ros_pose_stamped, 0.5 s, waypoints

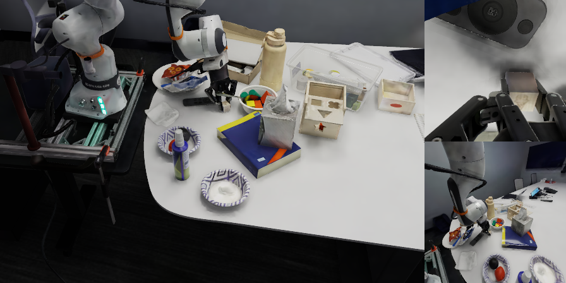R 432 83 20, 20 -28 -94, 80 60 0, 31. Camera 505 -1120 969, -7 72 -69, 99 10 0
pose: {position: {x: 0.4318, y: 0.0826, z: 0.0199}, orientation: {x: 0.441, y: 0.880, z: -0.081, w: 0.156}}
gripper: {position: 0.0310}

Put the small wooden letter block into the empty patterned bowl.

pose: {position: {x: 0.4035, y: 0.1074, z: 0.1718}, orientation: {x: 0.511, y: 0.842, z: -0.093, w: 0.147}}
gripper: {position: 0.0001}
